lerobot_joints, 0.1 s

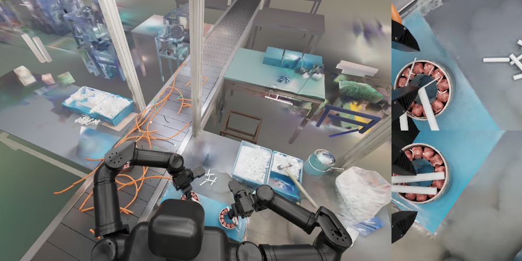R joints 96 -96 -85 -138 -155 53 -72, 225 -264 85, 0 0 -100, 31 -95 0, 55. L joints 69 161 63 -105 154 54 48, 323 24 85, 0 0 -100, -79 -61 0, 54. Camera -53 -64 1149, 62 4 -78, 7 -100 0
{"right_j1.pos": 95.9, "right_j2.pos": -95.8, "right_j3.pos": -84.6, "right_j4.pos": -137.6, "right_j5.pos": -154.6, "right_j6.pos": 53.1, "right_j7.pos": -72.3, "right_grip.pos": 58, "left_j1.pos": 68.7, "left_j2.pos": 160.7, "left_j3.pos": 63.4, "left_j4.pos": -105.4, "left_j5.pos": 153.9, "left_j6.pos": 54.3, "left_j7.pos": 48.2, "left_grip.pos": 58}

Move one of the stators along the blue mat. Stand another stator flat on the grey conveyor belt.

{"right_j1.pos": 96.7, "right_j2.pos": -96.1, "right_j3.pos": -84.2, "right_j4.pos": -137.0, "right_j5.pos": -152.7, "right_j6.pos": 53.1, "right_j7.pos": -71.1, "right_grip.pos": 57, "left_j1.pos": 69.8, "left_j2.pos": 161.1, "left_j3.pos": 63.2, "left_j4.pos": -104.6, "left_j5.pos": 152.7, "left_j6.pos": 54.1, "left_j7.pos": 47.7, "left_grip.pos": 58}
